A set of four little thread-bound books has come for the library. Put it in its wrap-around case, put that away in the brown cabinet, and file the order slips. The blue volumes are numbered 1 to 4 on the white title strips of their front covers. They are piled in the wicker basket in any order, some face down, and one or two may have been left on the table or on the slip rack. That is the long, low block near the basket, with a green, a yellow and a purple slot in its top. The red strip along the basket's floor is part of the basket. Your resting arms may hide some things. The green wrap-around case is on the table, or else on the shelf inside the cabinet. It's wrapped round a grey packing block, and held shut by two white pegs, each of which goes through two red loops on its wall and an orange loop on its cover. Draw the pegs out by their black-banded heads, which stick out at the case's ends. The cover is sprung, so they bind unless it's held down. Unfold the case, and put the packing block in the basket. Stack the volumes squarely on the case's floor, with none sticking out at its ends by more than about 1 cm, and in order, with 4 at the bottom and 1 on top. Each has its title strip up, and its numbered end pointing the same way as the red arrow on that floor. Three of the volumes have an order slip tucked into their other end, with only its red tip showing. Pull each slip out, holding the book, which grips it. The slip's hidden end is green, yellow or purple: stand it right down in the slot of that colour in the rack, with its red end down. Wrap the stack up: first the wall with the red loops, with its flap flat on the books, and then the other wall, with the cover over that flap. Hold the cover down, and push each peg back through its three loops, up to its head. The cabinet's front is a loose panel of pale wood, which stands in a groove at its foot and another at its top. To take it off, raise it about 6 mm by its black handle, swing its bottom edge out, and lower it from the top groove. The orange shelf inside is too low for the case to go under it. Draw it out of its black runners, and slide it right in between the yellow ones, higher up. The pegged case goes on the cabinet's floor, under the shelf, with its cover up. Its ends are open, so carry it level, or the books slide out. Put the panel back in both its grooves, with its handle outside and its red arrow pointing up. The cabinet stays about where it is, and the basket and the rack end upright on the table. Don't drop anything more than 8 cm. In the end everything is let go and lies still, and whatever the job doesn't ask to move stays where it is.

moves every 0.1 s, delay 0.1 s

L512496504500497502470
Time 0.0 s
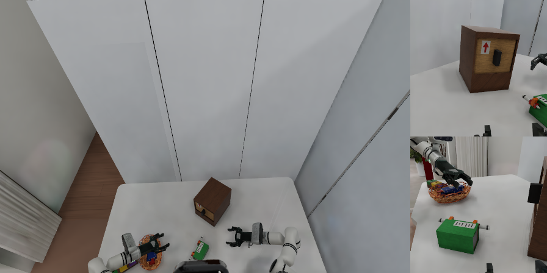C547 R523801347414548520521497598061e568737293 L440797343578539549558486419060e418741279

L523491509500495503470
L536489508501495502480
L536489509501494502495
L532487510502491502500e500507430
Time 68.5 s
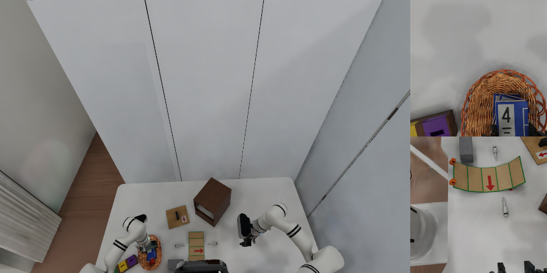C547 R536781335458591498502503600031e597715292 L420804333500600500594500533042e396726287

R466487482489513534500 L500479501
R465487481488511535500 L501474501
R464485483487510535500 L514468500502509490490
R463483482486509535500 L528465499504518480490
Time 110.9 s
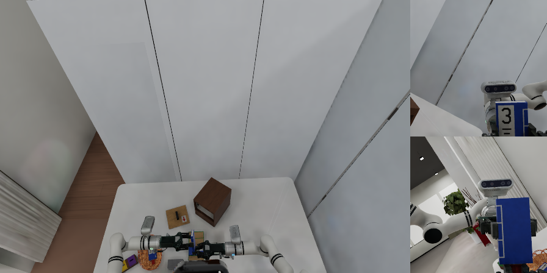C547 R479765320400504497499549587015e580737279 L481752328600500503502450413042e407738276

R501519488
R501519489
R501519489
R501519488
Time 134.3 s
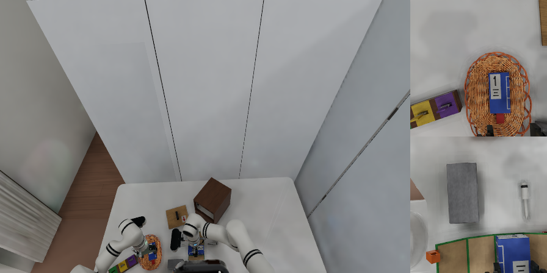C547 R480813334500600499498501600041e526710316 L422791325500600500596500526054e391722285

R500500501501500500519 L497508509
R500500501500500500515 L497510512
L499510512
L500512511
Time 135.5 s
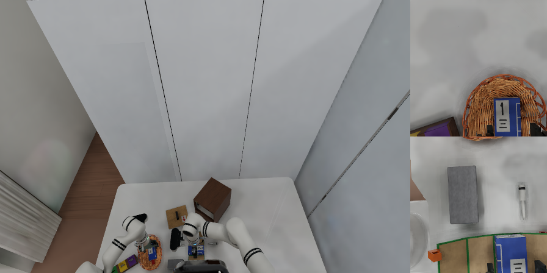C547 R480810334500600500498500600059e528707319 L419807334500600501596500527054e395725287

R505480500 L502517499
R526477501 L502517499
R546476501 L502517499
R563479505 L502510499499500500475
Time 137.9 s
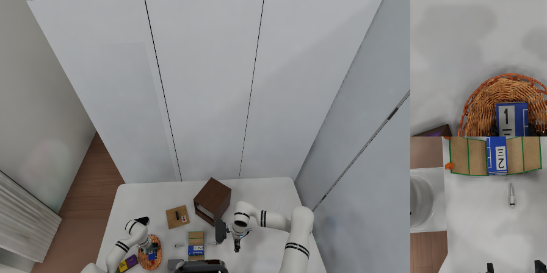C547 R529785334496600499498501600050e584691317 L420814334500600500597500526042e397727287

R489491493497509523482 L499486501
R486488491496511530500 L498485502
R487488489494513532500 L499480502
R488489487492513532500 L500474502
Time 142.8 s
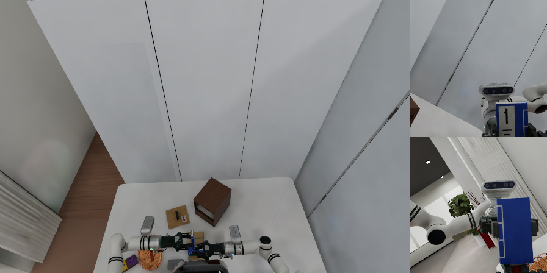C547 R479765320400500495496548587015e575739280 L481752328600500503503450414041e408739275

R501521488
R501520488
R500520488
R500520488
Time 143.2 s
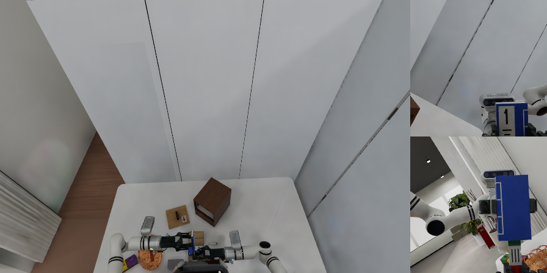C547 R479773316400500496496548587015e573740280 L481752328600500503503450414041e408739275

R500512492
R499502497
R499498500
hold
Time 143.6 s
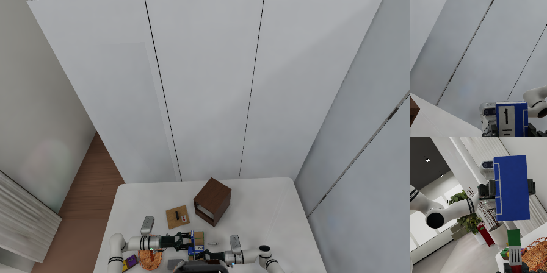C547 R479777314400500495496549587015e571741280 L481752328600500503503450414041e408739275

hold
R503499500
R506499500
R508500501
R509501501
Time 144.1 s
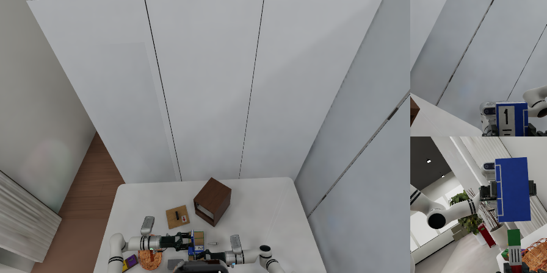C547 R481776314400500495496549587015e572741280 L481752328600500503503450414041e408739275

R515502503501501499490 L500506501502501507490
R522504506503502498490 L501513502505501515490
R534512520509509494490 L500524504508502525490
R542518531515514491490 L499533505509503532490
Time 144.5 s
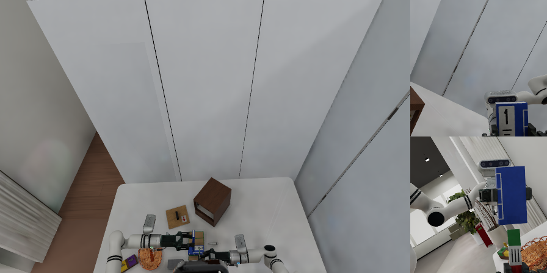C547 R488777317400502500501543590015e575740279 L481757328598519502510456411041e405737276

R547523535517516489490 L499535506510504534490
R547523534516516489490 L499533507511505534490
R546523534516515488490 L499533507510507535490
R546523535516515487490 L499532508510508535490
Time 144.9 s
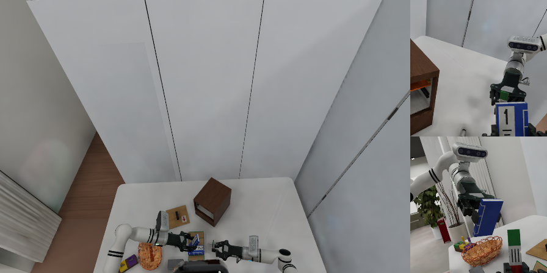C547 R506786332404514524527517595015e580738274 L481772330577564501521475405041e403733282

R537518528512512489490 L499531508509510534490
R528514519508509492490 L499529508508511534490
R514507509504504496490e496503499 L499529508506512534490
R506504503e495503500 L502527508505513534490
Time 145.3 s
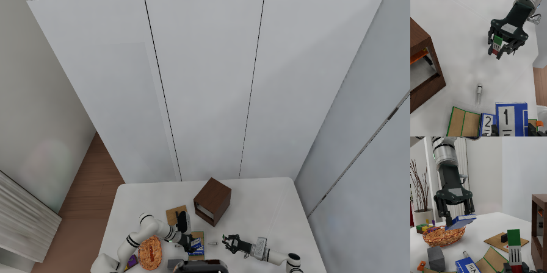C547 R519791341411521540541500591015e582738272 L480785332538593500515493401041e411726299

R497502497 L502529508503512531490
R498501499 L505528506502512528490
L504526503501507517490
L506521500501504505490
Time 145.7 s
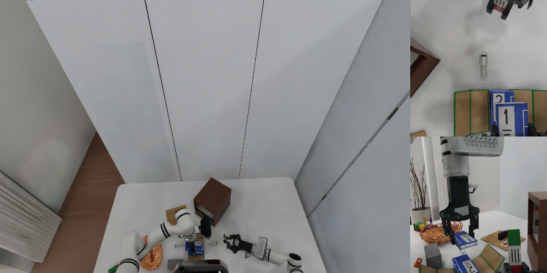C547 R518792341410521539540500592015e581738272 L480797335501600499503499400041e429720312

L501513500
L500505499
hold
hold
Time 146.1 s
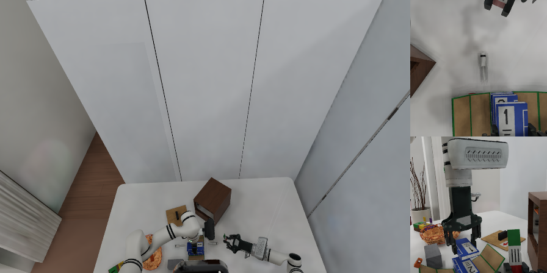C547 R518792341410521539540500592015e581738272 L480802335501600500502500400041e433721311

hold
L501515499
L502528499501499501490
L502524498
L503515498
L501507500e498496503
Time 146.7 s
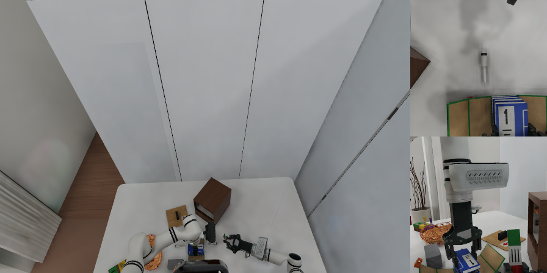C547 R518792341410521539540500592015e581738272 L481809335500600501503501400041e434723310

L500503500e497495504
hold
hold
hold
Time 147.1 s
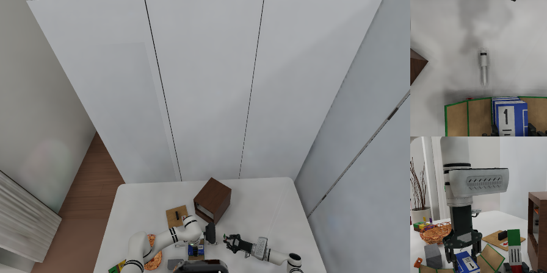C547 R518792341410521539540500592015e581738272 L480810334500600500503500400041e434722310

L500499501500500499519
L500499500500500499519
L500500499500500500515
hold
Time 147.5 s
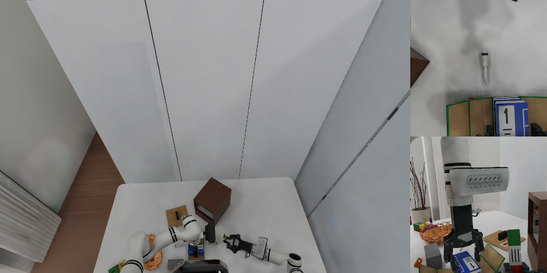C547 R518792341410521539540500592015e581738272 L481810335500600501503501400059e433722310

hold
hold
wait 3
L500496501
L500493500
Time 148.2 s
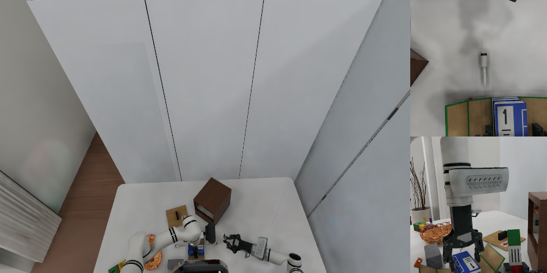C547 R518792341410521539540500592015e581738272 L480810334500600500503500400059e433722310

L501491501
L500492500
R487500499 L500483501499499499461e495487510
R474500499 L499475501499497499461e493482512
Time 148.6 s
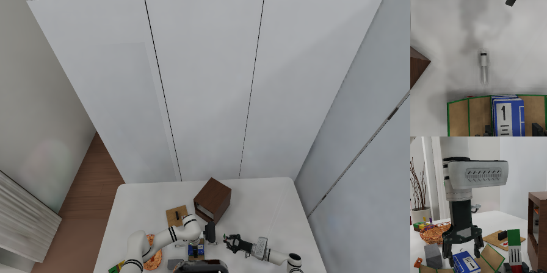C547 R517791341410521539540500592015e579739270 L480806334500600499504499400048e432719312

R454500497 L490456506497483499473
R442501498 L483442507493470498492
R448500497 L482452509493472499500
R462500499 L484467506494477500500
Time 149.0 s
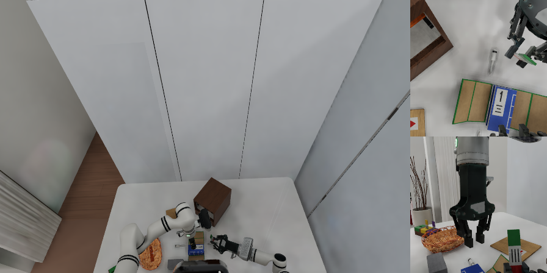C547 R496791340410521538539500592015e573742266 L476787336504600493536492407022e428712316

R469501500 L487473503494479500500
R468500499 L487472505494479500500
R467500499 L487479505493478501500
R467500499 L487485505493478501500
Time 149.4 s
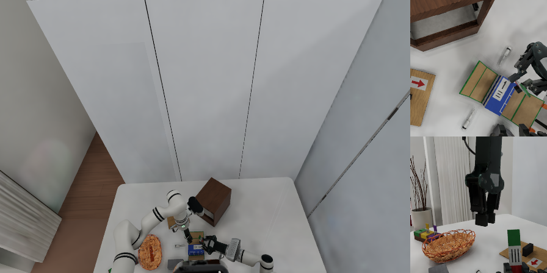C547 R484792339410521539539500592015e566744264 L470777338506599485564484424022e425707318

R467499499 L488487504493478501500
R467499500 L488487504493478501500
R467499500 L488491504493478502500
R467498499e490501506 L487494505493478502500
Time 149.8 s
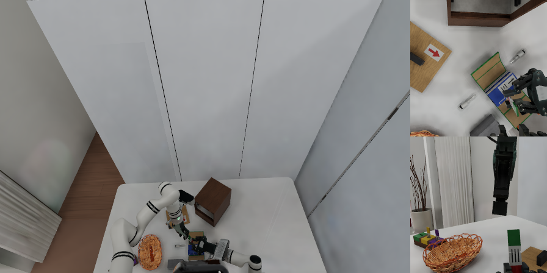C547 R471792339410521539540500592015e561746265 L465772339510597478585480451022e423704319

R480499499e500500507 L494503502496488501500
R496499502 L501512500499497500500
R504502503 L505517498
R502502500 L503518498
